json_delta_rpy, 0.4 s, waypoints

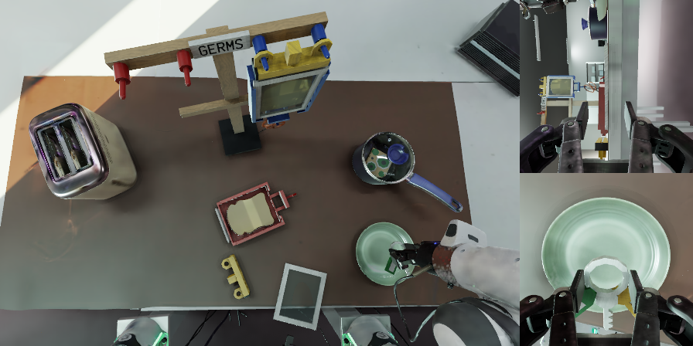R 344 -418 112, -5 1 -100, 31 -95 -2, 47. L 39 -111 2, 97 -24 1, 1 0 -100, 45. Camera 470 4 763, 15 -2 -99, 0 -100 2

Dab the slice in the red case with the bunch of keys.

{"right": {"position": {"x": 84.2, "y": 132.9, "z": 20.5}, "rotation": {"roll": 6.7, "pitch": -10.4, "yaw": 20.9}, "grip": 0.08}, "left": {"rotation": {"roll": 0.0, "pitch": 0.0, "yaw": -0.1}}}
